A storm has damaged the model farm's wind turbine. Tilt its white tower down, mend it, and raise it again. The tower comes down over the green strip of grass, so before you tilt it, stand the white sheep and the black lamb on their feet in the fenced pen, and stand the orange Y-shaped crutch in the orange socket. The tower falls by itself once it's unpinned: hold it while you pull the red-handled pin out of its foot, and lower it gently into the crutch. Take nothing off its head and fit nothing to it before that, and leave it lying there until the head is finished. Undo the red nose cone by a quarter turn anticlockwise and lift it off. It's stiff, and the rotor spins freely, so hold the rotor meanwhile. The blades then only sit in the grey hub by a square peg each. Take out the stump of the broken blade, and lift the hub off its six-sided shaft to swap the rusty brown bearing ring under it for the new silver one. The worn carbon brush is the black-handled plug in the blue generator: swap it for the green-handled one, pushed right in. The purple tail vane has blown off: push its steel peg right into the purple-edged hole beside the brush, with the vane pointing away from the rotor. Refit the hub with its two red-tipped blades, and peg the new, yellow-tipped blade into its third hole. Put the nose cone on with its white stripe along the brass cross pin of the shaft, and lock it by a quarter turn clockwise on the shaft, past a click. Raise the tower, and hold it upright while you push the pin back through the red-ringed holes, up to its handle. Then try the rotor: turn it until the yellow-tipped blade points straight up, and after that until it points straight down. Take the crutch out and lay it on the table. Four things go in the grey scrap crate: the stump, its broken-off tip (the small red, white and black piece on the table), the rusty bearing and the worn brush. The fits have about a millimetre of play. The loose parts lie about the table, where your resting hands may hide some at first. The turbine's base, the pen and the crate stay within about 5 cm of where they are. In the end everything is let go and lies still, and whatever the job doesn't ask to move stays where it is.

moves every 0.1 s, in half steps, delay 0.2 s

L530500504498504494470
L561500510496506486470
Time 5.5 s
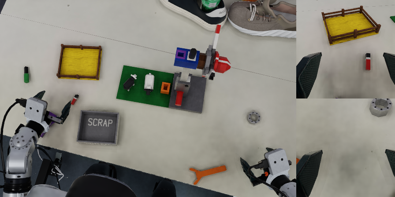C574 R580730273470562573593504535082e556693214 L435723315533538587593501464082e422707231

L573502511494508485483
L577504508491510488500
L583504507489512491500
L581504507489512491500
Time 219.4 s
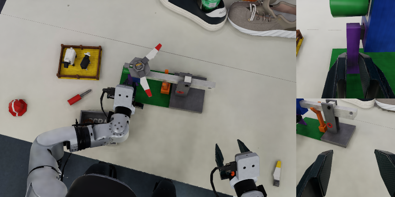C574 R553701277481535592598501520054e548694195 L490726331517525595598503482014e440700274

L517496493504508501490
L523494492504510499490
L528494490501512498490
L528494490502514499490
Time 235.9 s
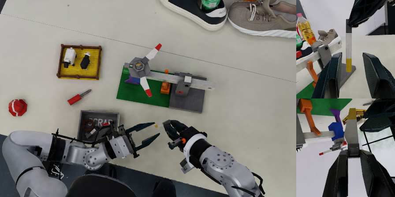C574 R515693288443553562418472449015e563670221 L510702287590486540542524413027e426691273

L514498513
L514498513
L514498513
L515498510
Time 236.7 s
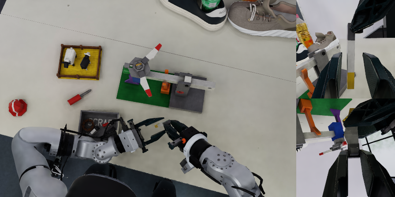C574 R515693288443553562418472449015e563670221 L516701290591485539541523412027e430693276

L500498506
L499498504502500499473
L499500504501500498473
L499498502499500498488
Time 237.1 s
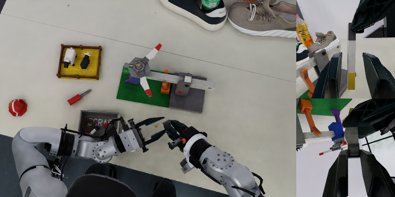C574 R515693288443553562418472449015e563670221 L516701290591485539541523412020e431693276

L500498500499500498493
L499500498500500500493
L499498498500500500493
hold
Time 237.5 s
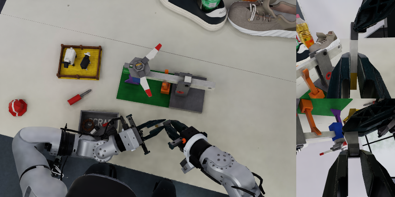C574 R515693288443554563418472450015e563670221 L516701291591485539542523412008e431693276

hold
hold
hold
R500500500500500500514
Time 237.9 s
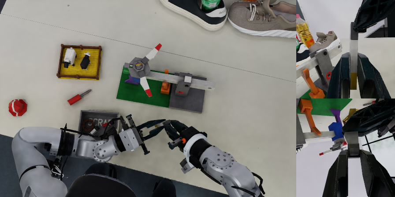C574 R515693288443553563418472449015e563670221 L516701291591485539542523412008e430693276

R500502500500500500514
R502502499500500500511
hold
hold
hold
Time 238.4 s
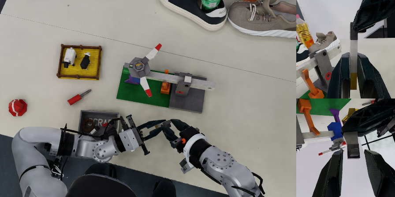C574 R515693288442553562419471449027e563670221 L516701291591485539542523412008e430693276

hold
R509494494
R515488486
R527472470
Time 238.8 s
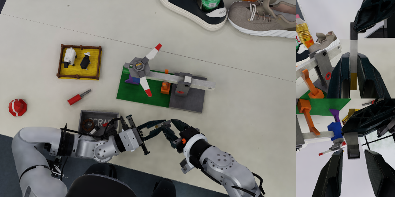C574 R515693288443553562419472449028e563670220 L516701291591485539542523412008e430693276

R533456460
R518456474506496500500
R505460495510496499500
R498484499
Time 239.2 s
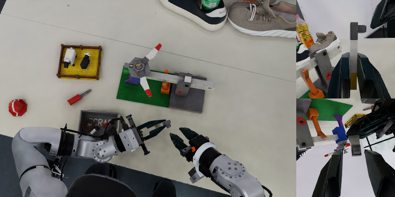C574 R521691282444555561418470451028e562667213 L516701291591485539542523412008e430693276

R498496499
hold
hold
hold
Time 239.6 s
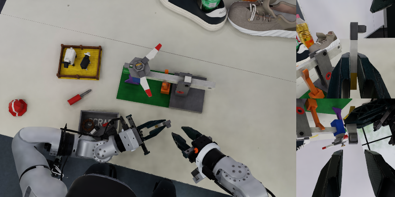C574 R521688282443553563418473449028e562667212 L516701291591485539542523412008e430693276

hold
hold
L478488516508496506493
L456474530514490515493
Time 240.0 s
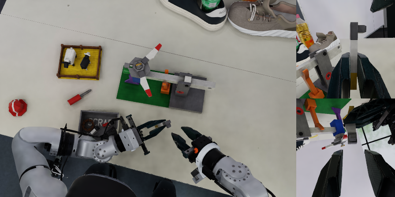C574 R521688282443553562419472449028e562667212 L516701291591485539542523412008e430692276

L449468533517490518493
R504500501498510507500 L450466530517490518493
R508500500494520516500 L447466535518488520493
R506498500495520518500 L455472531515490517493
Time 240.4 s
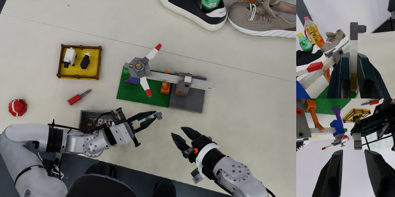C574 R521688282443553562418471450028e562667212 L508697297589489543544535417008e424685275

R511498501495520518500 L455474533517490518493
R518500504493524521500 L451472540520488521493
R516500504495520518500 L461478533517488518493
R524498506495522520500 L465480532517488518493
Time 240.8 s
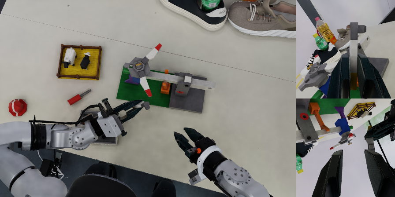C574 R523689282446550567416460462028e561670210 L499692303587494549545550426008e418676273

R535502507494526522500 L459480540521486523493
R546506508491530527500 L450476551526482528493
R550504509491530527500 L453480550526482528493
R554504508491532529500 L460486550527480530493
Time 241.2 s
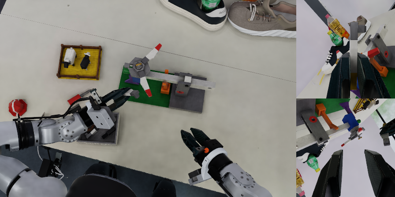C574 R528690283450547573418448477028e561674207 L491687310583499555543565437008e414669270

R558506509491532529500 L462488552529480531493
R558506509491532529500 L468490550531480531493
R561508510491532527500 L470492552531478531493
R558510509489532530500 L476496550532478533493
